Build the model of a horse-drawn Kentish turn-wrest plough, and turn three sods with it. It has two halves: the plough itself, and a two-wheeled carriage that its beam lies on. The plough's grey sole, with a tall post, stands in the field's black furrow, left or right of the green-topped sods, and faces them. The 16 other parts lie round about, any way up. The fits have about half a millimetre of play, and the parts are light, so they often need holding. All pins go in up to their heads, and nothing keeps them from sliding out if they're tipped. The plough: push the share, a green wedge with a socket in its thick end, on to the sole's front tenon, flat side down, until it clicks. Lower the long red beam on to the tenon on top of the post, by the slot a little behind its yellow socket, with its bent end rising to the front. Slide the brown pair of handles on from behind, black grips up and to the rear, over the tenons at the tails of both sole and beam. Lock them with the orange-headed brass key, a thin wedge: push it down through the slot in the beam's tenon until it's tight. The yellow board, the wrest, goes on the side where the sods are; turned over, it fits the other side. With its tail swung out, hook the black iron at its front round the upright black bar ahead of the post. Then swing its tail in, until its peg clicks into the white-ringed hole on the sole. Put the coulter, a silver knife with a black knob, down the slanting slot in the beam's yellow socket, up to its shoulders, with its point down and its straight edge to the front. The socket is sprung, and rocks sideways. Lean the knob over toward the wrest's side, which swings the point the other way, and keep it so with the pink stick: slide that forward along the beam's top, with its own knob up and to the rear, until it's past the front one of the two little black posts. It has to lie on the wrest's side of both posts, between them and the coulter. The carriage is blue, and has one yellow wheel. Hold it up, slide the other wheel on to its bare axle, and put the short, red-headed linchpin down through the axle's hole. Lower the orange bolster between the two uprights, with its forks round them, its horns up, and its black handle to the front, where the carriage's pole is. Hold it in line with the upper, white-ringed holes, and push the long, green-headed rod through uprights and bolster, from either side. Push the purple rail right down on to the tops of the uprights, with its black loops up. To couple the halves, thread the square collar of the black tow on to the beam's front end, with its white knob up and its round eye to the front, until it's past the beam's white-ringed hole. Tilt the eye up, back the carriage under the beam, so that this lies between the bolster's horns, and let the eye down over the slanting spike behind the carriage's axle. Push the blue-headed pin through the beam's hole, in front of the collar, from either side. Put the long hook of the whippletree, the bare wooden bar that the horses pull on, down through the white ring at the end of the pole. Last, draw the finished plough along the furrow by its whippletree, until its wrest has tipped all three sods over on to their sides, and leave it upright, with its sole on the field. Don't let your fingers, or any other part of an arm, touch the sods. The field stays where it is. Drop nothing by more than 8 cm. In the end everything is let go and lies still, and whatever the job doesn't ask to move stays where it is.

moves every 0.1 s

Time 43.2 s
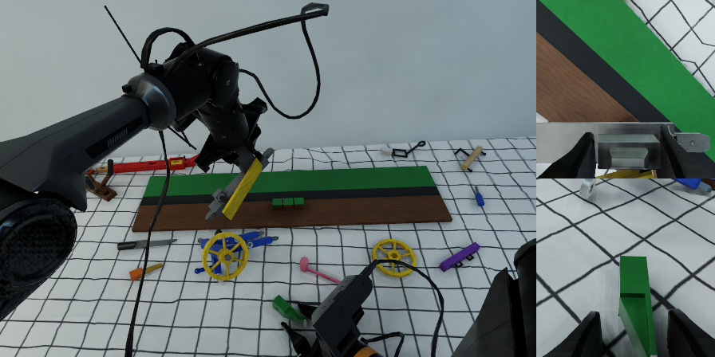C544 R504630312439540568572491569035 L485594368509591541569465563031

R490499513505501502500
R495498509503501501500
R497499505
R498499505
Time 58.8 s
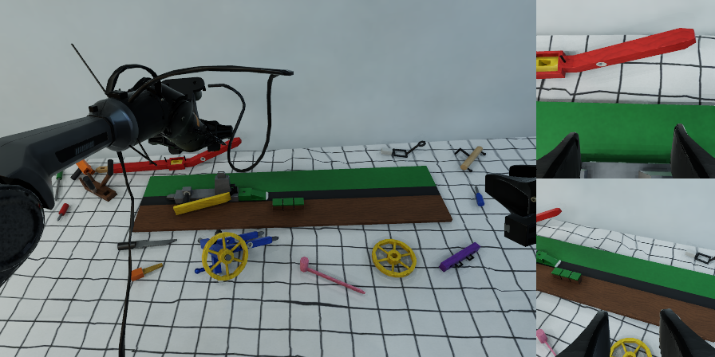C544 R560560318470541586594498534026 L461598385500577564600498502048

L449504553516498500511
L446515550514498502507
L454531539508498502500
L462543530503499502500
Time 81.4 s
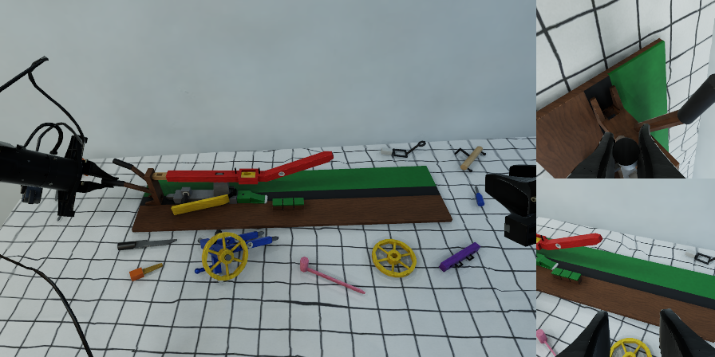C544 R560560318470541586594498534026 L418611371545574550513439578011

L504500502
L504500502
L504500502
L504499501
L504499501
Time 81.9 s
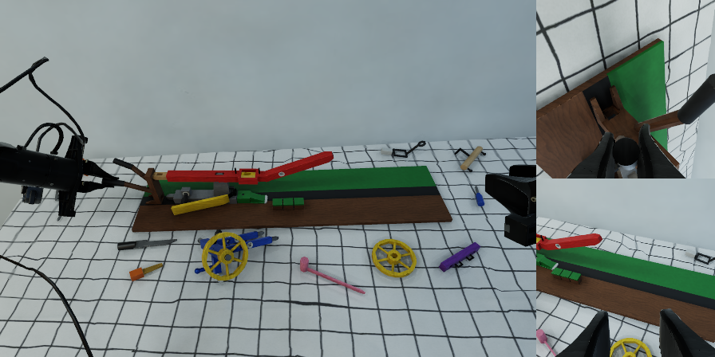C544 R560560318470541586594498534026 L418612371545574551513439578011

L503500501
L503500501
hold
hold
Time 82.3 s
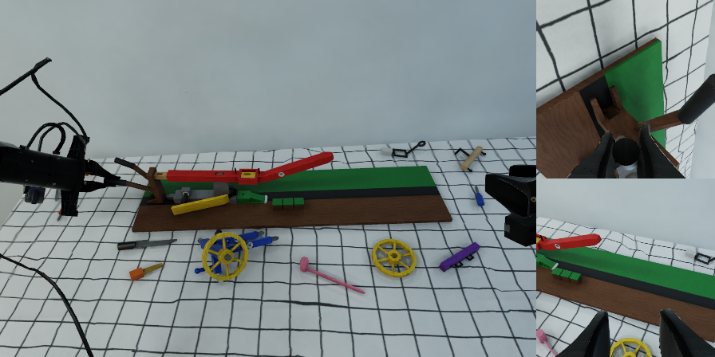C544 R560560318470541586594498534026 L419612372544573552512438578011

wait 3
L503500500
L506499500501501500490
L507499500
L508500500
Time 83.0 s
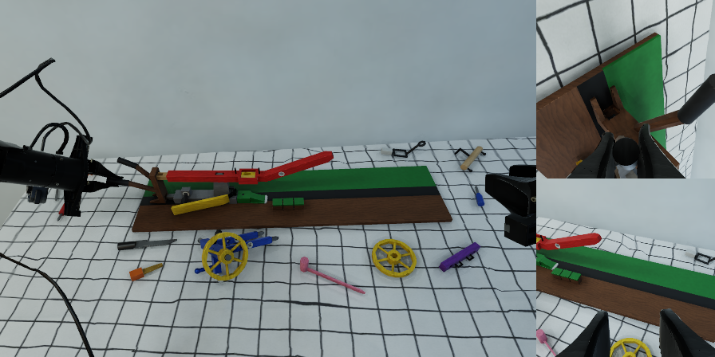C544 R560560318470541586594498534026 L421612371544573552513438577011

L508500500
L507499500
L507500500
L507500500
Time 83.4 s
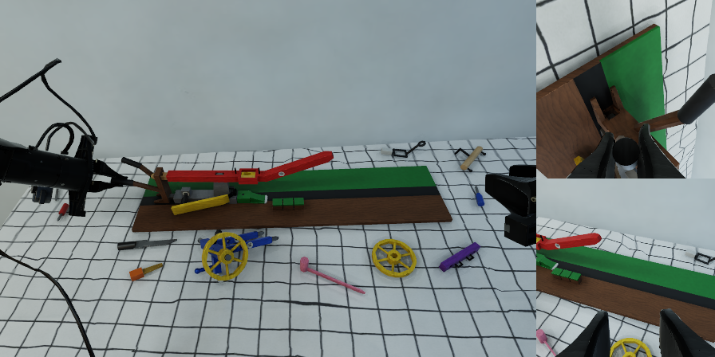C544 R560560318470541586594498534026 L423611371544573552513437577011

L507500500
L510500500
L512500500
L509500500
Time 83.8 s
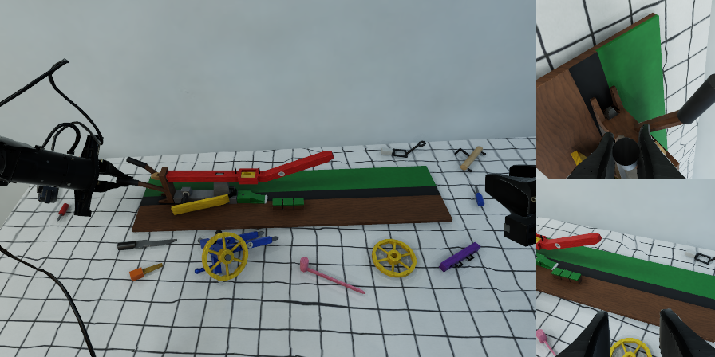C544 R560560318470541586594498534026 L426611371544573552514437577011

L505500500
L503500500
L503500500
L503500500
L503500500
L503500500
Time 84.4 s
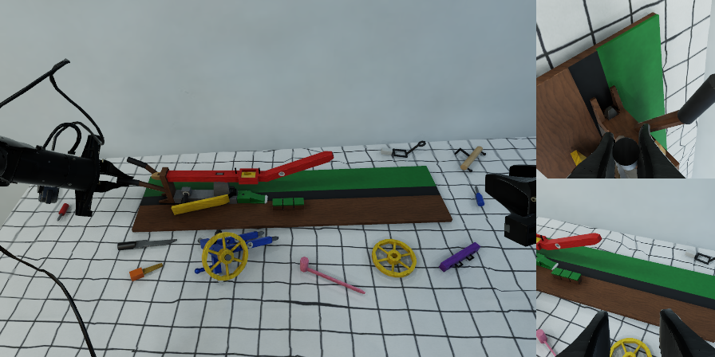C544 R560560318470541586594498534026 L426611371544573552513437577011

L502500500
hold
L501500500499500499514
L501500500499500499512
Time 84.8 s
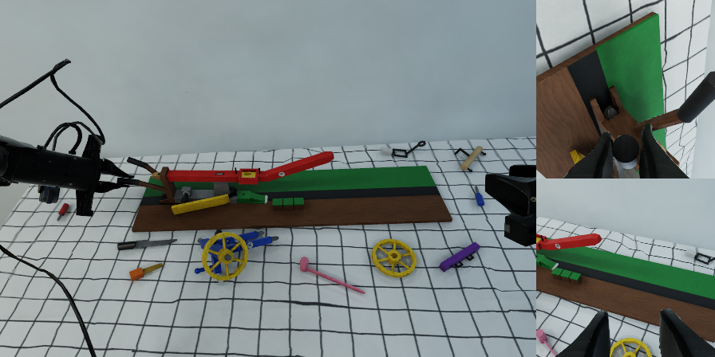C544 R560560318470541586594498534026 L427611371544573552513437577018

L501500500500500499508
L497500500
L495500500
L496500500
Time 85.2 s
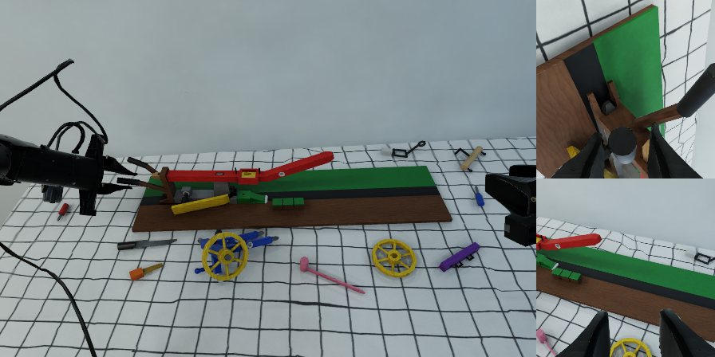C544 R560560318470541586594498534026 L428611372545573552513437577022

L497500500
L497501500
L497500500
L498500500
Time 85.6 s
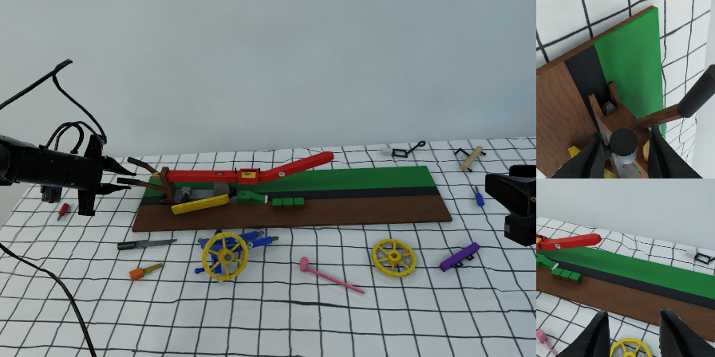C544 R560560318470541586594498534026 L427611371545573552513437577022

hold
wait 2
L496493494
L491485488
L495476478496497500500
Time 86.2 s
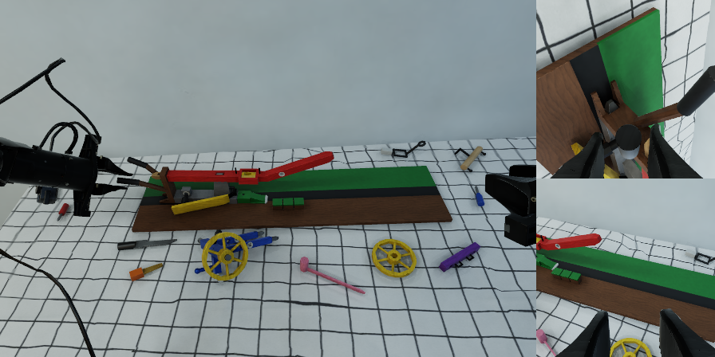C544 R560560318470541586594498534026 L425609370545573552512437577022

L501468470493493501500
L510488460483486500500
L516512454474481498500
L518529450469477498506
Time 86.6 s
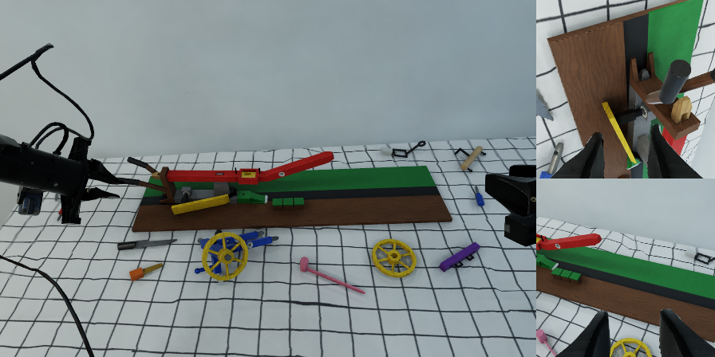C544 R560560318470541586594498534026 L428607357539581543498454589023

L516533448469474500506
L510529448472472504506
L505526450474470508500
L501525459479474509500
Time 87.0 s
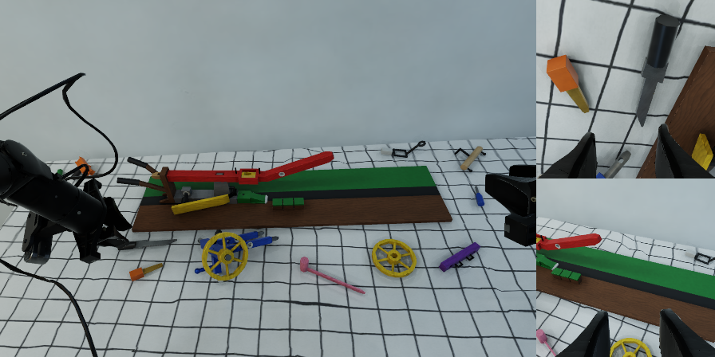C544 R560560318470541586594498534026 L433617339527594521471487595030

L498525466482479509500
L497521477488486507500
L497517484492491505500
L498511492496495504500
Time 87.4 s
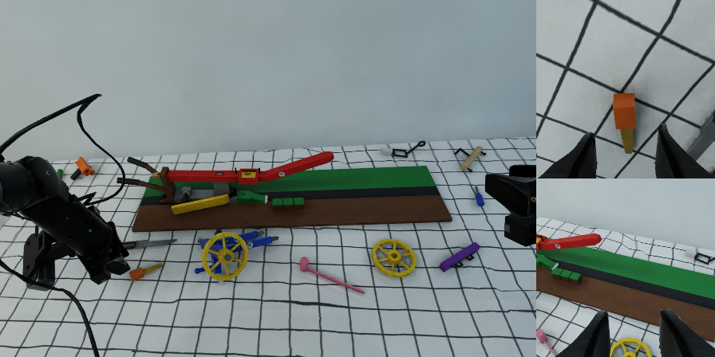C544 R560560318470541586594498534026 L433623331519598510456499590030

L499507497498498503500
L499504499
L499504500
L499503500
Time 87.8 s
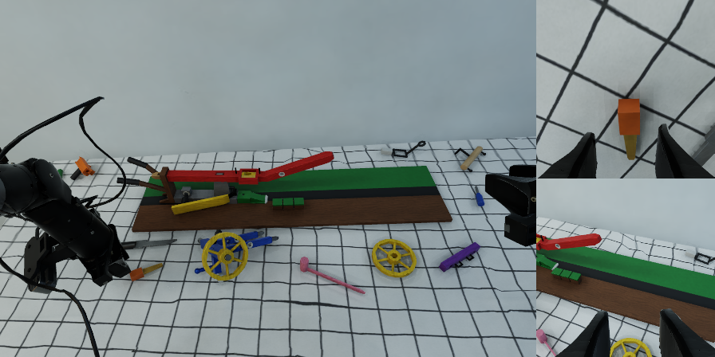C544 R560560318470541586594498534026 L433624330518598509455500589030

L499503500
L499502500
L499502499
hold
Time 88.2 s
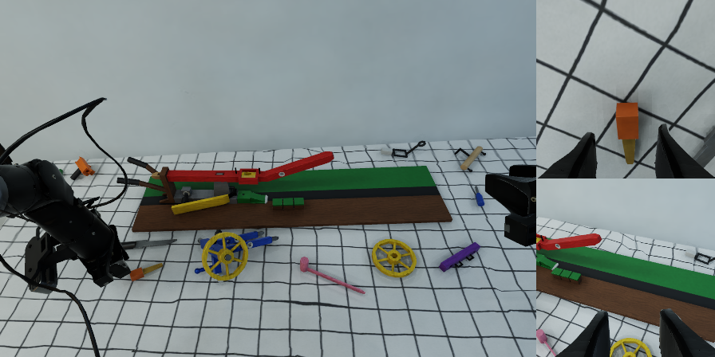C544 R560560318470541586594498534026 L432624330517598509455499589030

hold
hold
hold
L502509501
L503519502498499500500
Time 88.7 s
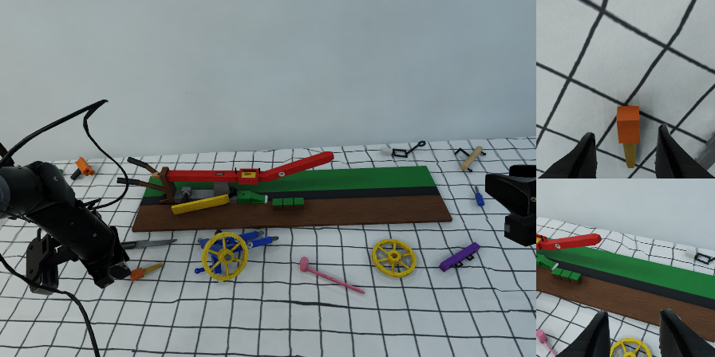C544 R560560318470541586594498534026 L432626330516598509455499590030

L504524503
L504524503
L503515502
L502506502
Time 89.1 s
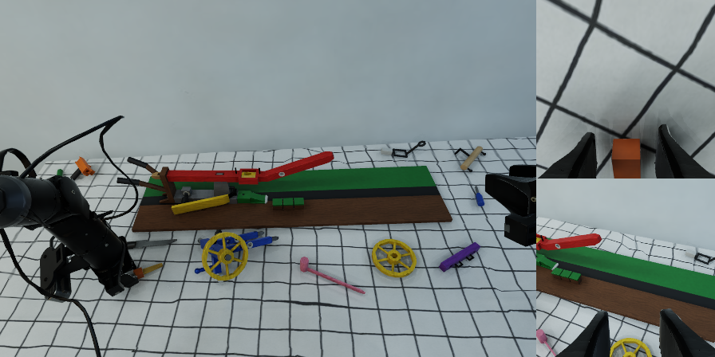C544 R560560318470541586594498534026 L433633331515599507455500589030

L502500502
L502499501
L502499501
L502499501
L502499501
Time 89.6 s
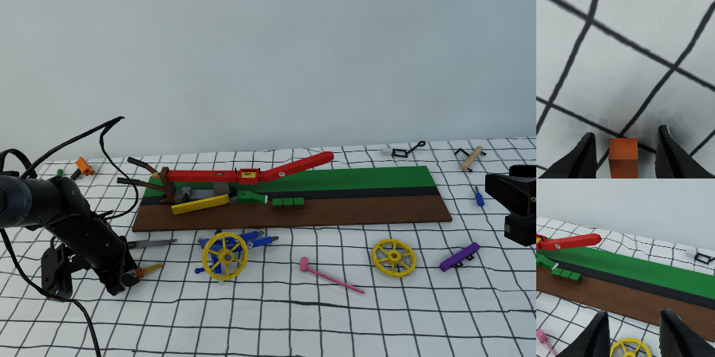C544 R560560318470541586594498534026 L433633331515598508455500589030

hold
L501500500501500500477
L500500500501500500477
L500500500500500500489
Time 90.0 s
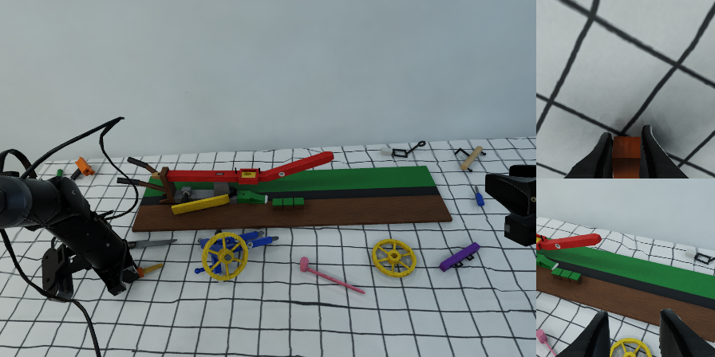C544 R560560318470541586594498534026 L433633331516598508454500589013

L500500499500500500494
L500500499500500500494
L500500500500500501494
hold
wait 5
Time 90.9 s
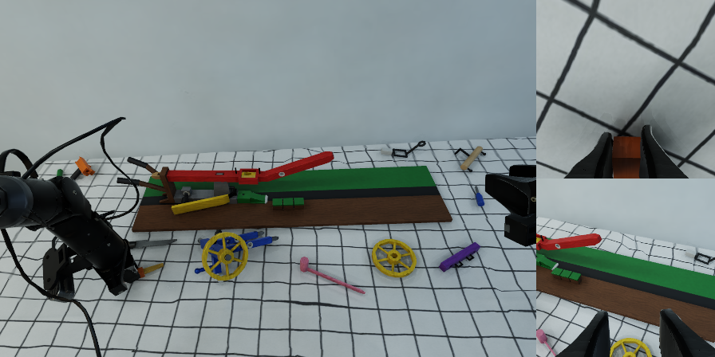C544 R560560318470541586594498534026 L434633331516598508454500589013

hold
hold
R490496511501498500500 L498488500
R480492521501495500500 L498477501
